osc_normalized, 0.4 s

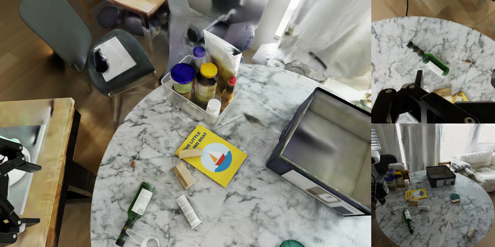R 306 -149 291, 11 1 -99, -25 97 -2, 89. Camera 561 -215 661, 4 45 -89, 100 -7 0

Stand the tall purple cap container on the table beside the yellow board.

[0.190, 0.275, -0.020, 0.003, -0.021, -0.032, -0.87]
